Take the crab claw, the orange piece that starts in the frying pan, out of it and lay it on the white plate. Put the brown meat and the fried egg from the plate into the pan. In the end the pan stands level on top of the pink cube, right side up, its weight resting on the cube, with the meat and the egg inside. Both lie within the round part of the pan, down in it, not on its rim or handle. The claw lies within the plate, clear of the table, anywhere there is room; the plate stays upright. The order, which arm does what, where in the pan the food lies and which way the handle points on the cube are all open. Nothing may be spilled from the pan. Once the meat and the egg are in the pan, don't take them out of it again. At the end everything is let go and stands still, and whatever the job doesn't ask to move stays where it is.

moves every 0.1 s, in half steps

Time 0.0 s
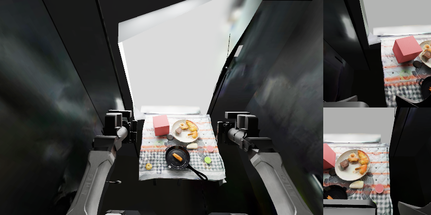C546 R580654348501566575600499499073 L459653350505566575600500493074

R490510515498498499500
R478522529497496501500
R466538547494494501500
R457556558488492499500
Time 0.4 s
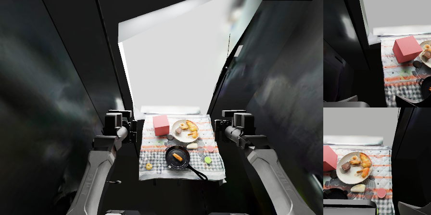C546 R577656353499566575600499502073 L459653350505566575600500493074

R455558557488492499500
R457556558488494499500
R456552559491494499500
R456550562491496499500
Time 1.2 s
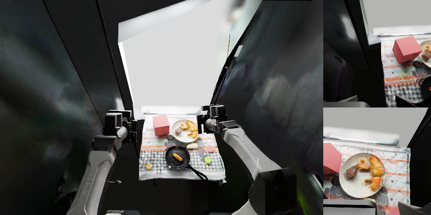C546 R563671373492571570599499512073 L459653350505566575600500493074

R451558559490494501500
R451560559490494501500
R451562559490492501500
R450564558488492499500
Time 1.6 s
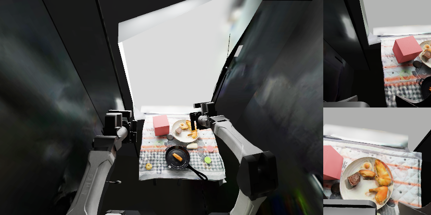C546 R557677382490573568599499516073 L459653350505566575600500493074

R448562557488492499500
R450562551488492499500
R456562541488492499500
R463558531488492499500
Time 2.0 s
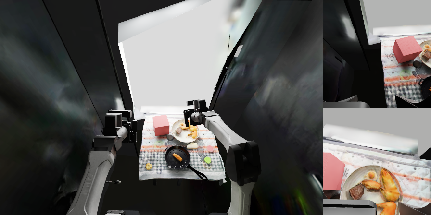C546 R550683394488574566598499519073 L459653350505566575600500493074

R467554524488492499500
R470550516488492499500
R476544508488494499500
R478544504489494498500
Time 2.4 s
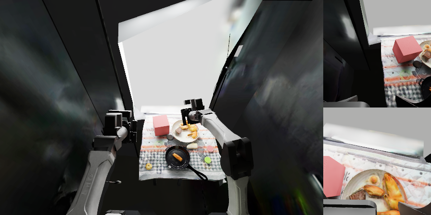C546 R547686398486575565598500521073 L459653350505566575600500493074

R479544503489494498500
R478544504489494498500
R479546503489494498500
R479548503489494498500
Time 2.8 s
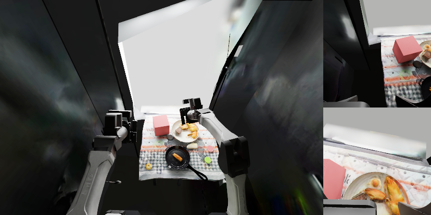C546 R546686400486575564598500522073 L459653350505566575600500493074

R482548502489494498500
R484546499489494498500
R486542496489494498500
R487540491489494498500
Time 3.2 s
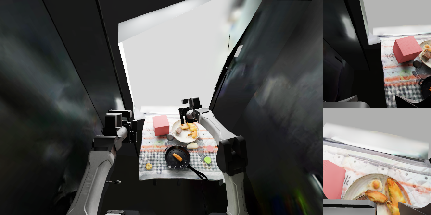C546 R545688401486576564597500522073 L459653350505566575600500493074

R487538491491494499500
R488538489489496498500
R488538489489496498500
R491534492491496499500
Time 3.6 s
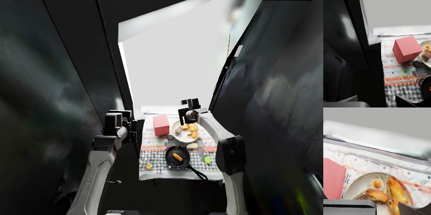C546 R544691400485577562597500523073 L459653350505566575600500493074

R493522496
R499508497
hold
hold
hold
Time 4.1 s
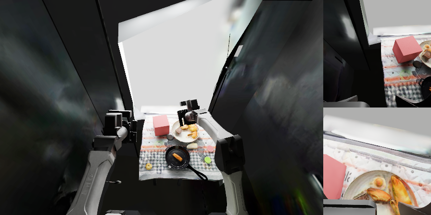C546 R543693400484579560597501525073 L459653350505566575600500493074

R495510518500500500468
R488520536500500500468
R485532545501500498482
R485540538
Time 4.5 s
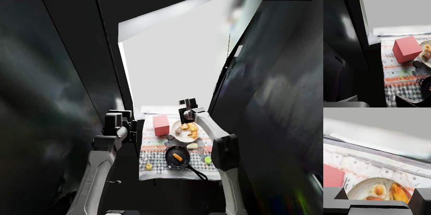C546 R542695405484578560597501525041 L459653350505566575600500493074

R488534526
R491524518
R494518516
R497508512
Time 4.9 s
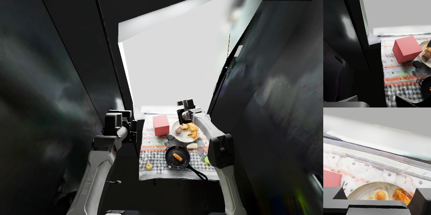C546 R540700408484579559597500525041 L459653350505566575600500493074

R499514509
R500516507
R499520509
R500524507
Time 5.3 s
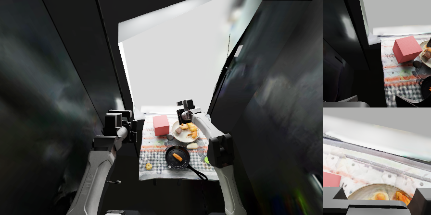C546 R540701409484579560597500525041 L459653350505566575600500493074

R498528506
R499528504
R501524503
R501520498
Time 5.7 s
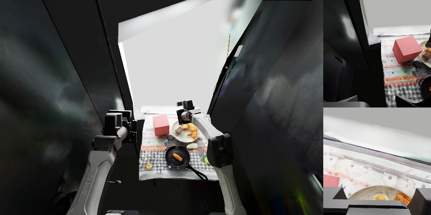C546 R540703410484578561597500525041 L459653350505566575600500493074

R501520498
R502520497
R502520497
R502520497
R503520495
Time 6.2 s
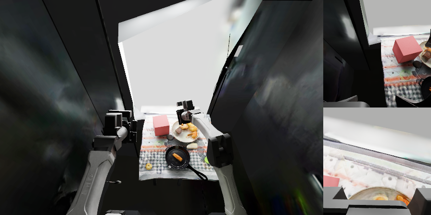C546 R539703410484578561597500525041 L459653350505566575600500493074

R502520494
R502516494
R502508497
hold
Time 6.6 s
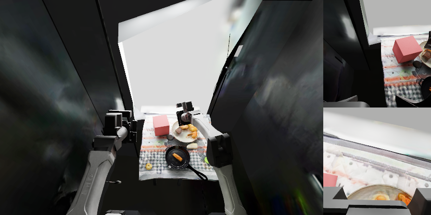C546 R540706409484579559597500525041 L459653350505566575600500493074

R502496501
R502496501
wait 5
R499496502
R499496502
R499496502
R499496502
hold
hold
hold
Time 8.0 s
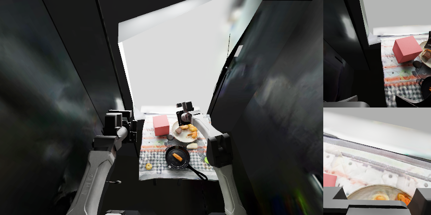C546 R540706409485579560597500525041 L459653350505566575600500493074

R499496502500500500524
R499496502500500500524
R499496502500500500513
R499496502
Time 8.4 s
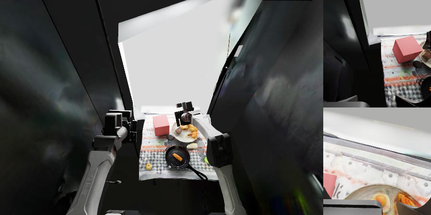C546 R540706409485579559597500525067 L459653350505566575600500493074

R499494504
R499496504
hold
hold
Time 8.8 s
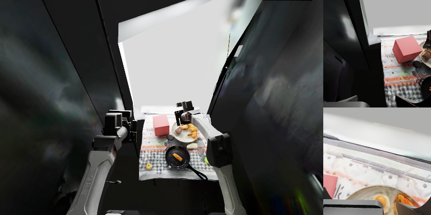C546 R540705410485579560597500525066 L459653350505566575600500493074

R501506498
R501504498
R501506498
R501510498
R499512497500500500495
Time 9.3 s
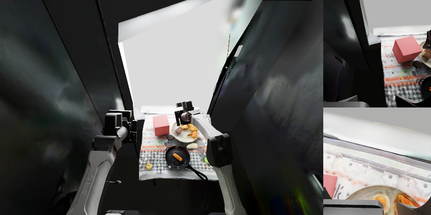C546 R540705410484578560597500525064 L459653350505566575600500493074

R501516496498500499495
R502516494
R503518492
R503518492
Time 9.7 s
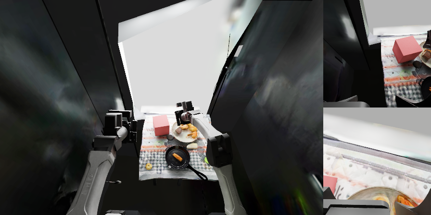C546 R539705410484578560597500525060 L459653350505566575600500493074

R503516492
R503514492
R503514492
R501514491
R503512492
R501506496
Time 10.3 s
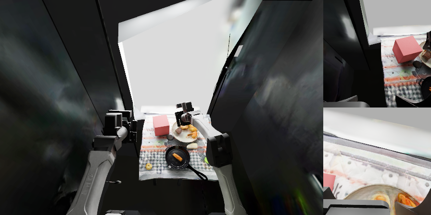C546 R540707409485579559597500525060 L459653350505566575600500493074

hold
hold
hold
R500500500
R500502500
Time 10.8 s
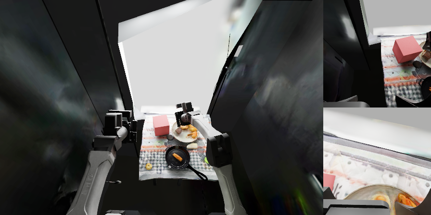C546 R540707409485579559597500525060 L459653350505566575600500493074

hold
hold
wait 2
R499502497499500504500
R499502497497500508500
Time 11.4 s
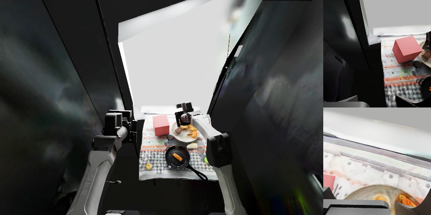C546 R540707410485579560597500525060 L459653350505566575600500493074

R502502494496500507500
R503502495497500505500
R503502495
R503502495
R503502495
R503502495
R503502495
R503502495
R503502495496500507500
R502502494495500511500
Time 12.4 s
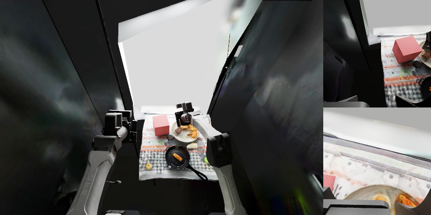C546 R540708410484578560597501525060 L459653350505566575600500493074

R502500494495500511500
R497500493496498509500
R496500492496498507500
R496500492496500507500
R497500493496500507500
R497500493496500507500
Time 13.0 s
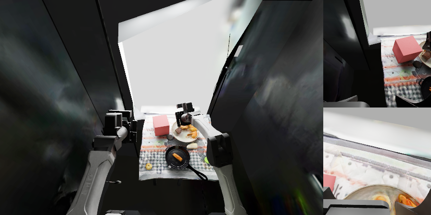C546 R539708410483578560597502525060 L459653350505566575600500493074

R496500495496500507500
R496500495496500507500
R496500495496500507500
R496500495497500505500
R496500495
R496500495498500503495
R496500495498500503495
R497500493497500505495
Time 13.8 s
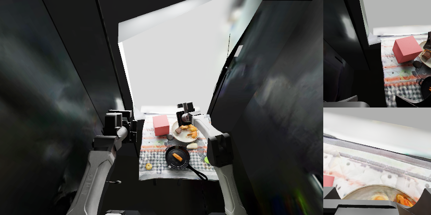C546 R540708410483578560597502525052 L459653350505566575600500493074

R497500493497500505495
R497500493496500502495
R494500494498498503495
R493500493498498503495
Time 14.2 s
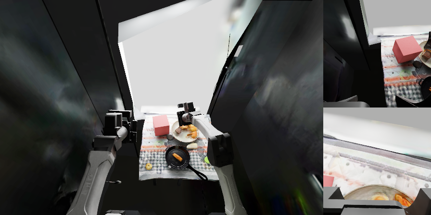C546 R541708410482578560597503524046 L459653350505566575600500493074

R494500494496498502495
R494500494496498502495
R493500496499498502495
R492498497499498502495
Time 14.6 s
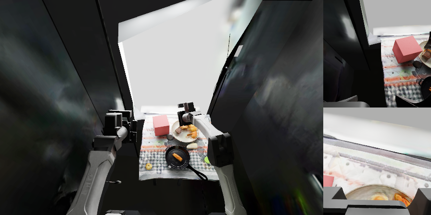C546 R541708410482578560597504524042 L459653350505566575600500493074

R492500494497498501495
R492500494497498501508
R491500496
R491500496
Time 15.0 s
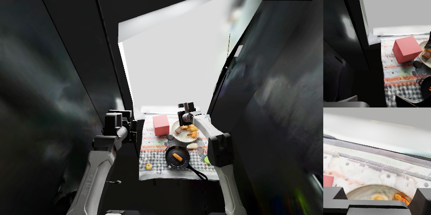C546 R541707410482578559597504524041 L459653350505566575600500493074

R491500496
R492498497
R492500497
R491500496
R492498497
R491494496500498500514
R491490496
R492488497498498499496
R502488501501500496485
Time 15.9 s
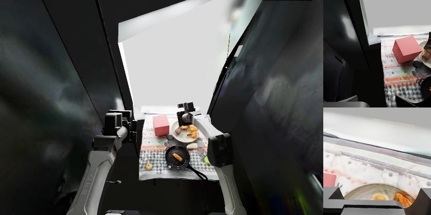C546 R540707409481579558597505525043 L459653350505566575600500493074

R499484504
R497486508
R497486508
R497486508505498496500
R497486508
